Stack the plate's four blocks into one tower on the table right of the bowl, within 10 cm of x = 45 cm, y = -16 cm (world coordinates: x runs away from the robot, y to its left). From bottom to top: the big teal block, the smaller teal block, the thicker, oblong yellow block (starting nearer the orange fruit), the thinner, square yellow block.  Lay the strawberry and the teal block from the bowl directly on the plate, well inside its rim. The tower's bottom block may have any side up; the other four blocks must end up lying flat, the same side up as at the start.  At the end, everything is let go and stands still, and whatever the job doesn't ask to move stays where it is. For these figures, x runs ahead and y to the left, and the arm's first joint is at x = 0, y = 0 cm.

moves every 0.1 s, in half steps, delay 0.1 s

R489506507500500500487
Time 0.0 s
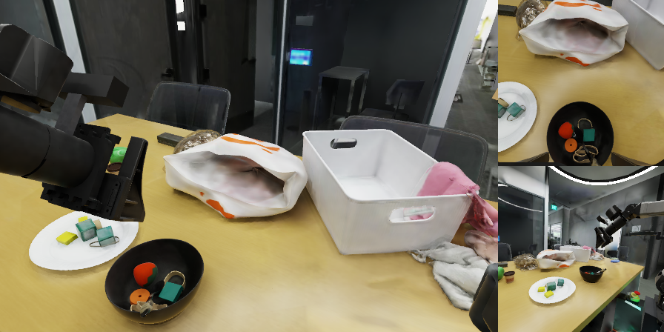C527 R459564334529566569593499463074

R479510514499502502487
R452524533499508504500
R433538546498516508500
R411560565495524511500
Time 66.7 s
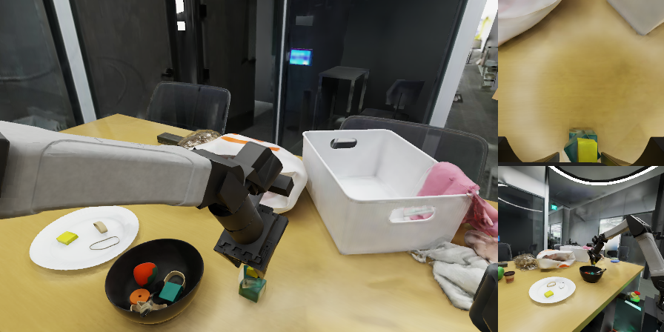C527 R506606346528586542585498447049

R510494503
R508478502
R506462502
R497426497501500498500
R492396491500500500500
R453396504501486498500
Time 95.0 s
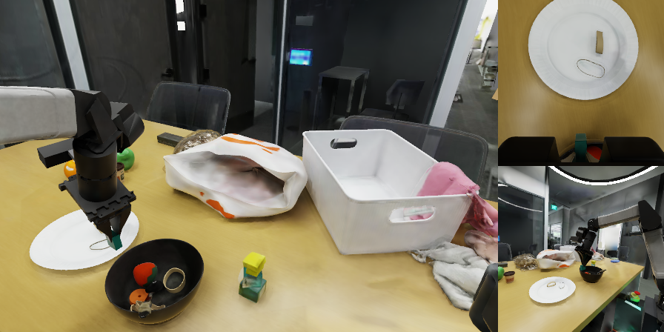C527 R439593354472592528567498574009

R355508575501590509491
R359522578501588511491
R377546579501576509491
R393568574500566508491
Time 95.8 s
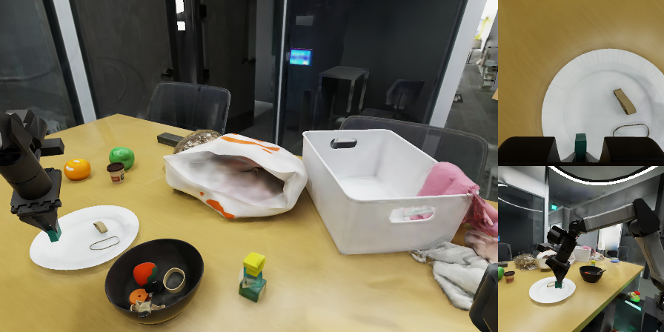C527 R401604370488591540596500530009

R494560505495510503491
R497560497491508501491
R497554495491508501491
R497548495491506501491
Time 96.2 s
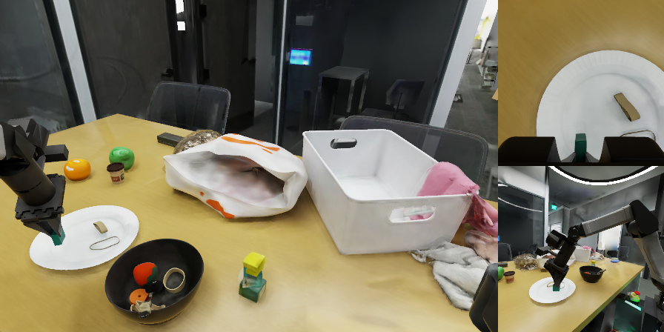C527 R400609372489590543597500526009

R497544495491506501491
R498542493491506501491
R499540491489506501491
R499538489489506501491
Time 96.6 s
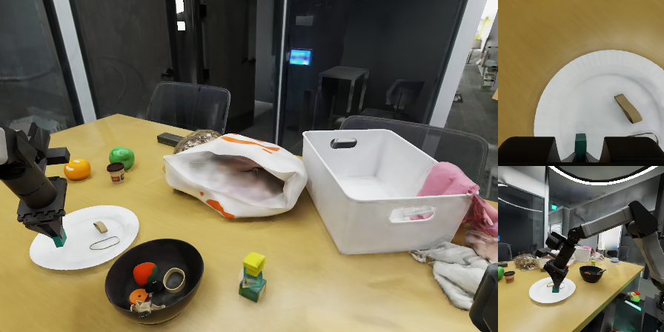C527 R400610373489590543597500525009

R499536491489504501491
R499534491489504501491
R499534491489504501491
R499534491489504501491
R499528491491504501491
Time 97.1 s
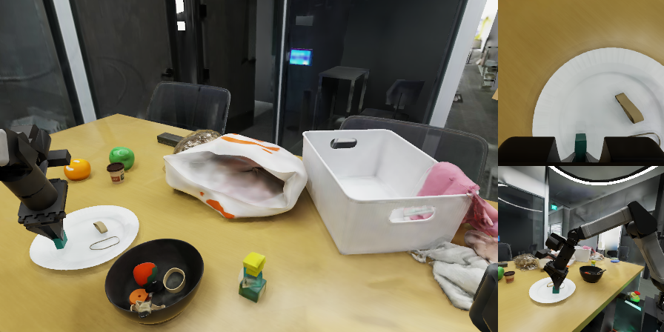C527 R400612372489590542597500525009

R498514493495504503491
R497502495
R497502495
R499502496
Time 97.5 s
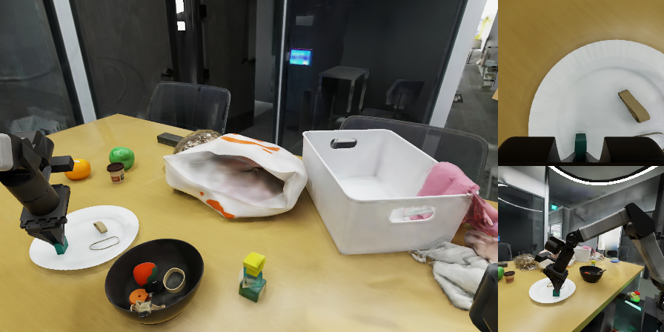C527 R400615372490591540597501523009

R499502496
hold
R499502496
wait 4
R499502497498498499540
R499502497498498499540
R501500498498498499535
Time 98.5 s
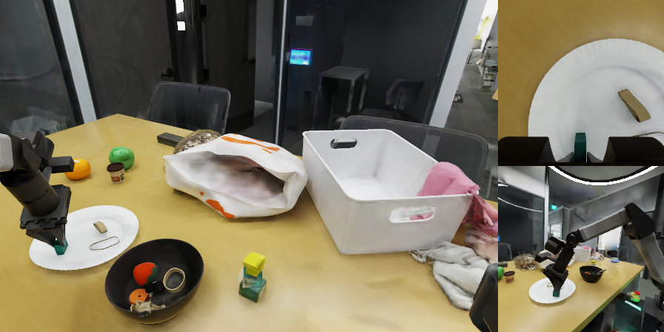C527 R400615371490591540597501523025

R499496502500500500513
R499496502
R499496502
R499496502
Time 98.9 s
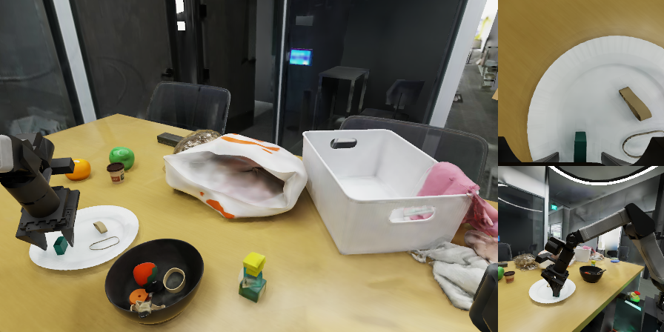C527 R400615371490591539597501523050

R499496502
R511492505
R524490510
R534490513
R547490519503496499500
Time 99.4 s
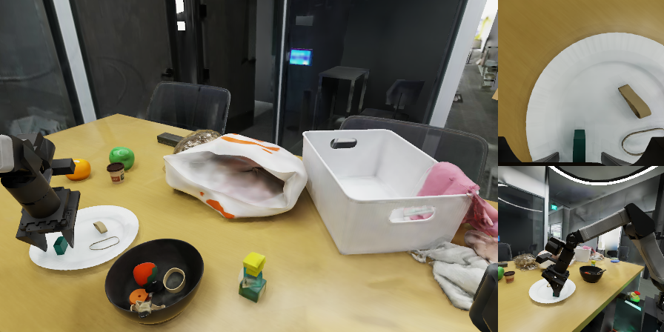C527 R401616370490592538597501522050

R552490520
R550490520
R541482511
R534474504500496500500
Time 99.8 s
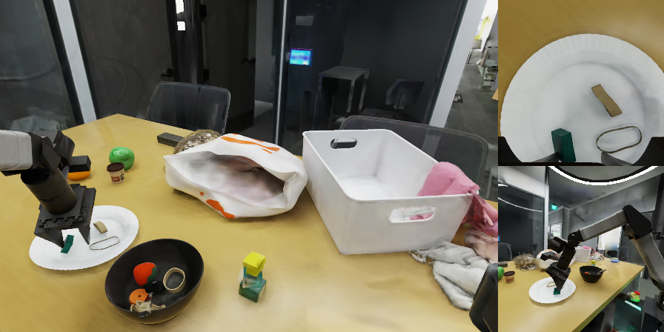C527 R410615372491592538598500521050

R523460499
R517446499
R515436498
R516428497506496502500
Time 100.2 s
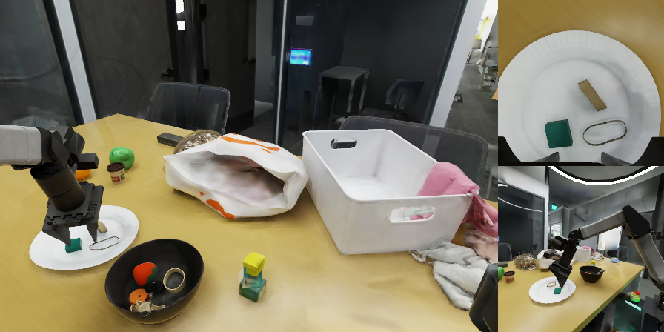C527 R414613371492593536598500521050

R516424501510498503500
R513422504512498502500
R508426509514498502500
R503434511514496502500
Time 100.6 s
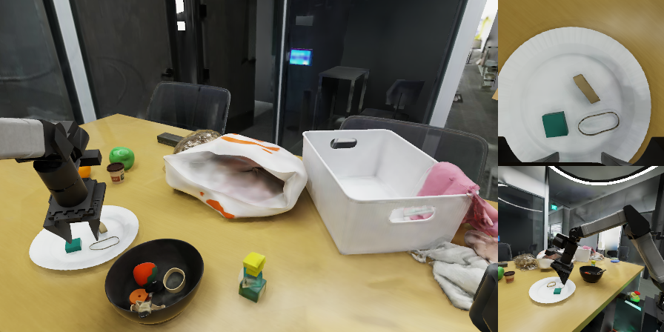C527 R416609370492594534598501521050

R503442511514496502500
R503448509514496502500
R503448509514498502500
R503448511515498500500
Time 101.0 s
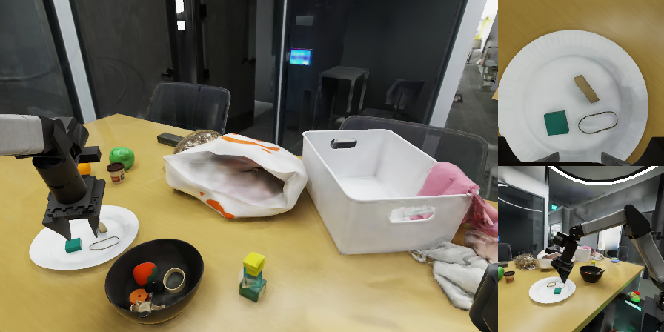C527 R416608370491594534598502522050

R503454511513498500500
R501468509508498500500
R501488504
R501504498
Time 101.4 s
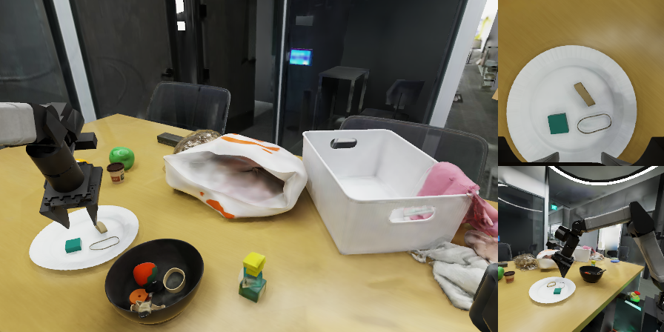C527 R416601372490591540597500523050

R499510496
R499510497
R499508497
R499508497
R499508497
R500508500
R500508500
R500508500
R500508500
R509502490500498500506
R520500483500494500506
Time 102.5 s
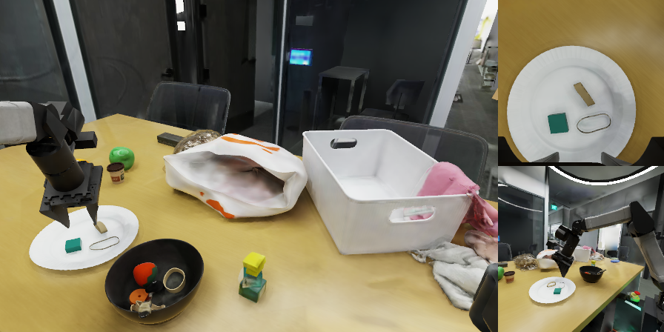C527 R416600372490591540597501523051

R555490458501474503500
R586474439504458501500
R615452420511436504500
R626440411517420505500
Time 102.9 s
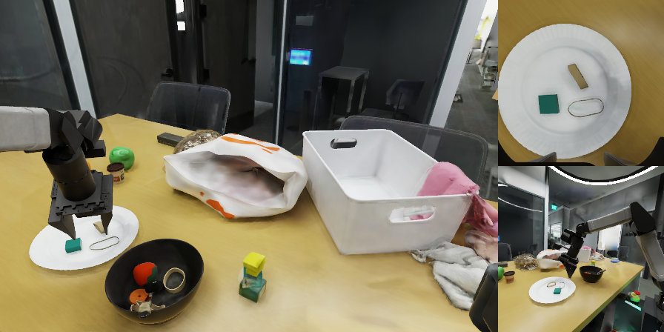C527 R426602365484592535594503533057

R623446406517416507500
R616460404513416506500
R599480416509430505500
R589484429510442503500
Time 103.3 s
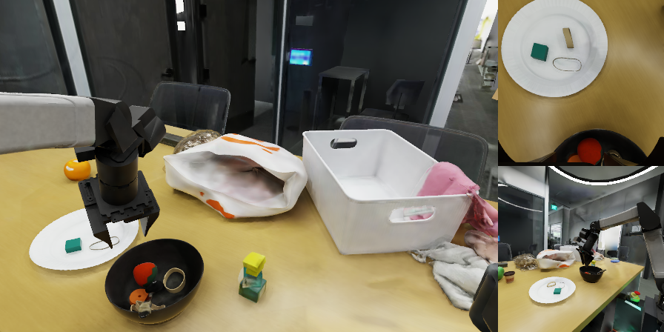C527 R451594351470589534580503560057

R559500464510458501500
R537526488508472500500
R506544502502482501500
R486552506497488503500
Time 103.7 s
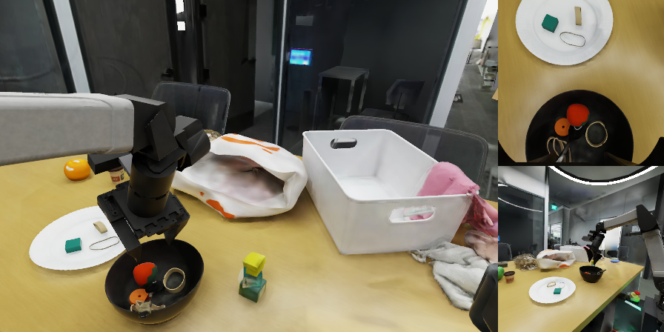C527 R463593344465587533569500572057

R486544506497494503500
R491532510
R496524513
R498522512
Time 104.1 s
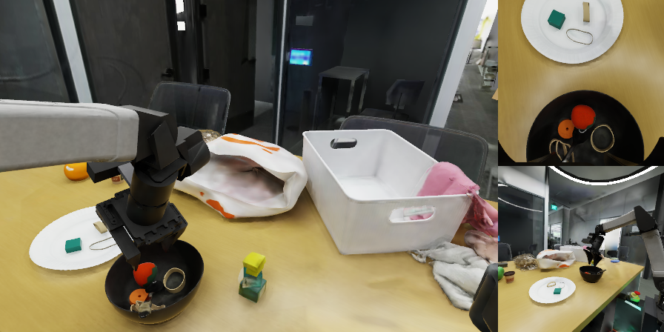C527 R461596343462587531567503574057

R496522511
R497522510
R498520508
R498514506
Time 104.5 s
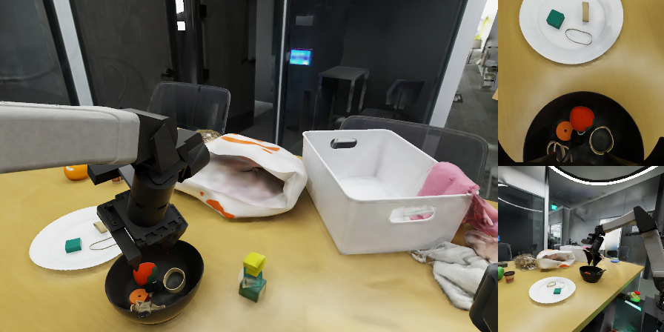C527 R461598344462587531567502575057

R501504504
hold
hold
hold
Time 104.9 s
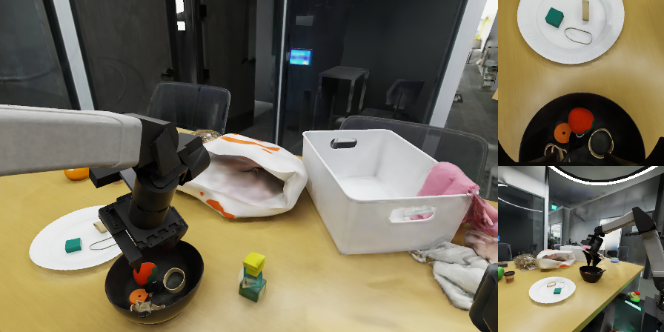C527 R461599345462587531566502575057

hold
R491506508
R483516516
R472536529
R468554536500502500500
R477562528
R490558520500508500500
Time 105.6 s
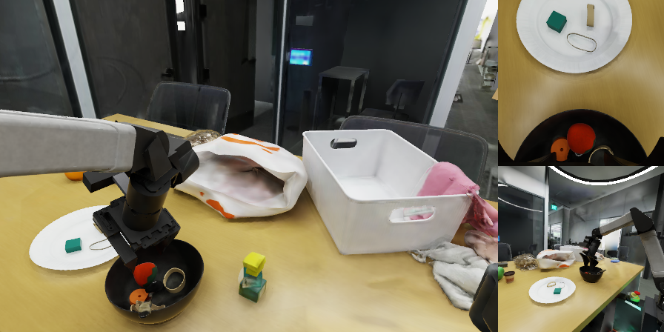C527 R456604349461587530563502578057

R502544513501510498500
R505534510501508498500
R504526508501508498500
R501522504499506497500
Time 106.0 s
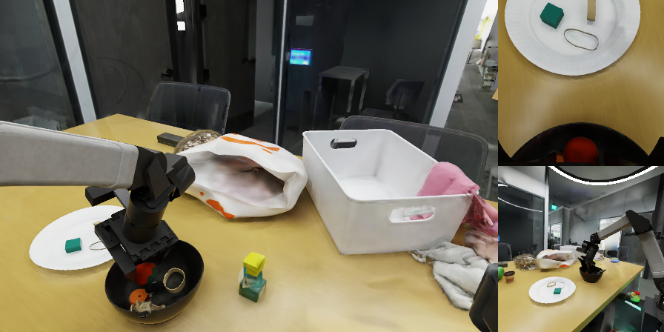C527 R454612350461587531564502577057

R500518500498506499500
R503516499496506499500
R503512497496506499500
R504510495496506501500
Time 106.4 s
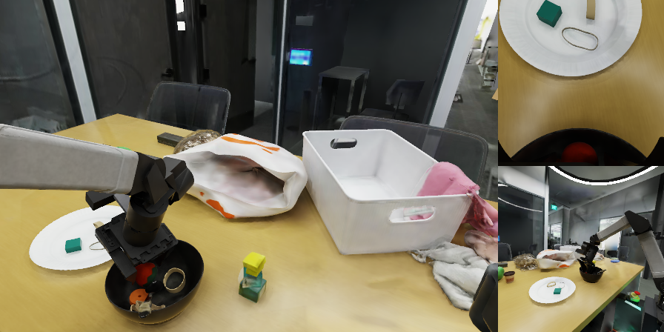C527 R454614351461587531563501577057

R502508494496506501500
R502506494496506501500
R502506494496506501500
R502506494496506501500
R502506494496506501500
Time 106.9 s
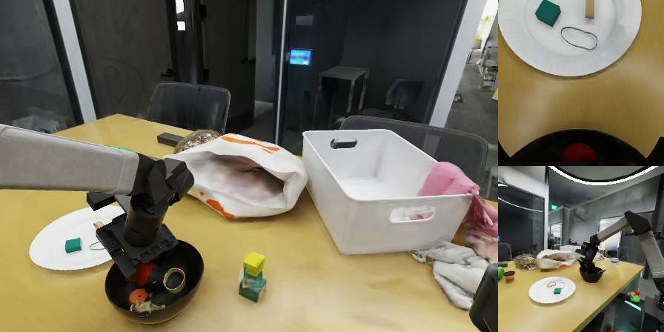C527 R454614351461587531564501577057

R502504494
R503502497
R505500497
R504500499
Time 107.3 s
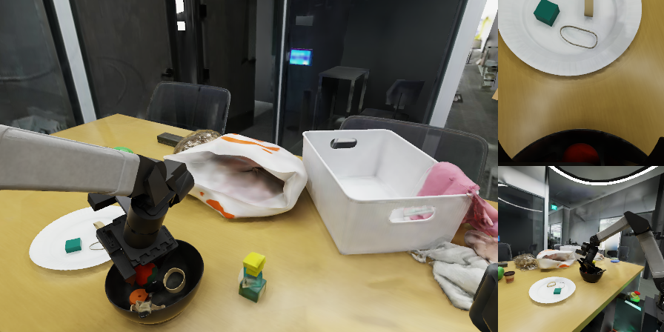C527 R453615351461587531565503576057

R504500499
R504500499
R504500499
hold
R503500499501500498460
R502500501501500498460
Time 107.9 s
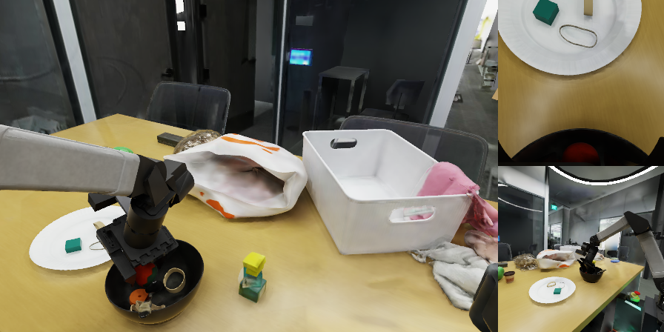C527 R454615351461587531566503575049

R500500500501500498460
R500498500501500498464
R502498501500500500465
R500498500500500500465
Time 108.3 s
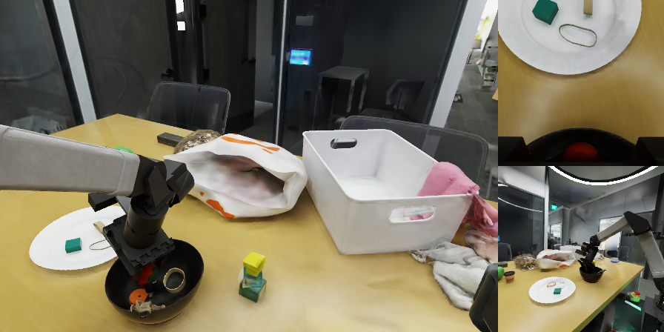C527 R454615351462587531566502575035

R500492500
R500484500
R499466496
R498450493497500501490
R497422491
R498398493497502501490
R486382506500510500490
R472376514500518500490
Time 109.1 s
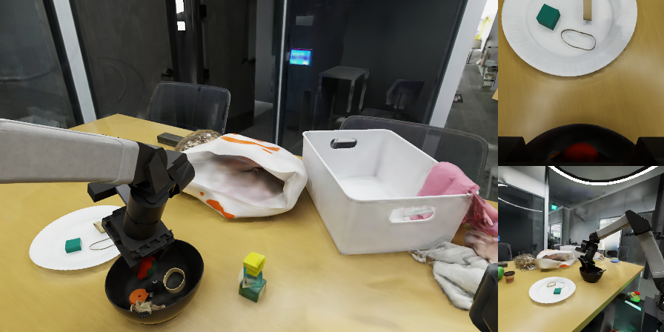C527 R454609351462588529566504575035

R436392537499534497490
R408408555499548497490
R383432566494568498490
R380444578497584497490
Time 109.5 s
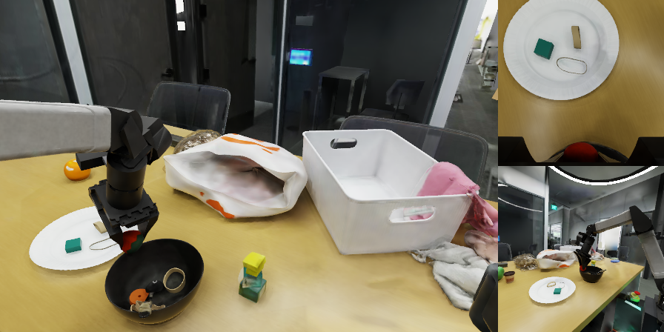C527 R444599357468590531576505565035

R385456588499596496490
R387476593497604495490
R390506592495602496490
R395524583492598498490
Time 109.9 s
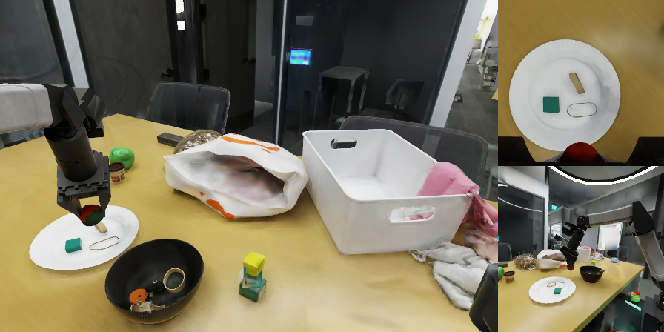C527 R422593371485591538595503532035

R408542568492586498490
R420552555492576498490
R448562532494558500490
R467566517494544500490
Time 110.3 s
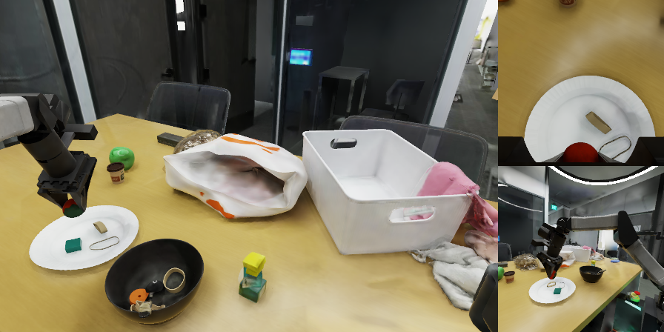C527 R405602386501592540600501495035

R489556501494528500490
R497546503498516499490
R499534504500508500490
R499530502
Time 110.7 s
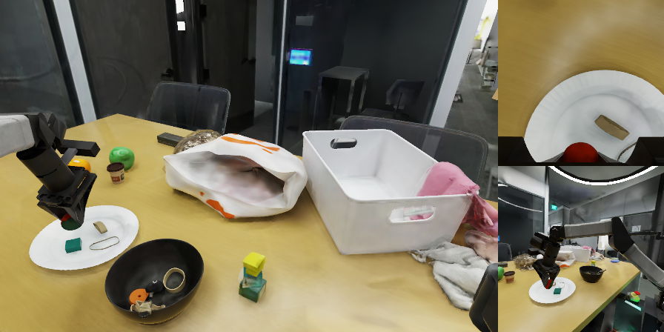C527 R402612386507593536598499482035

R499520504
R499516504
R496504505
R496500507503500503490
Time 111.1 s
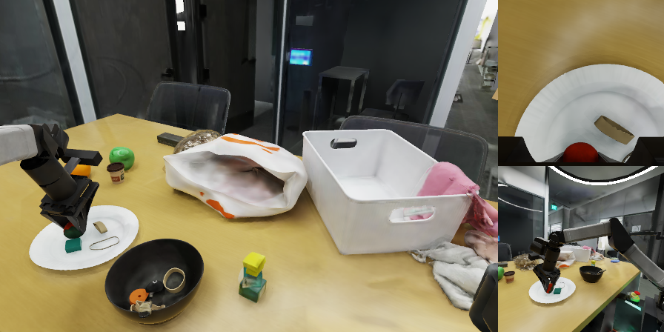C527 R402616385508593535598499480035

R497498503
R497498501
hold
hold
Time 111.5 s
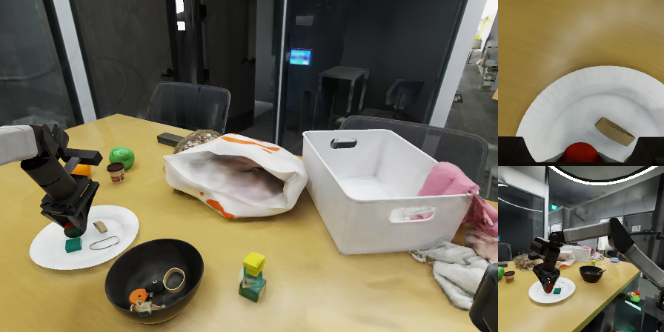C527 R402616386508593536598499480035

hold
hold
hold
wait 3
R498498499499500502520
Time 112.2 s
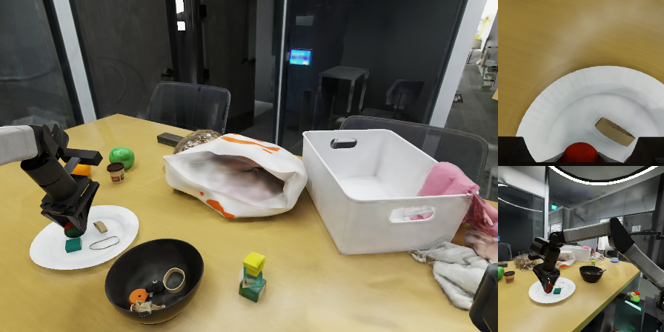C527 R402616386508593536598499480035

R498498499500500500520
R498498499500500500519
hold
R501494503
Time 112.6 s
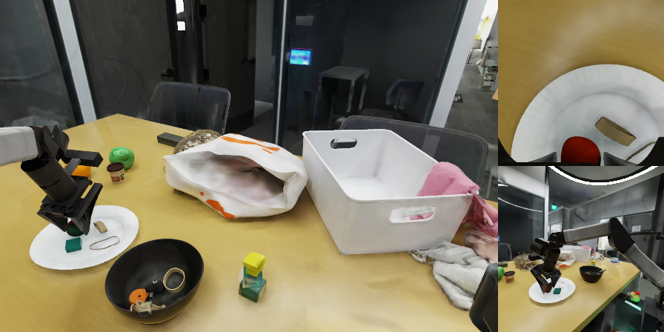C527 R402617385508593535598499480055

R499494502
R499494502
R499494502
R501482498
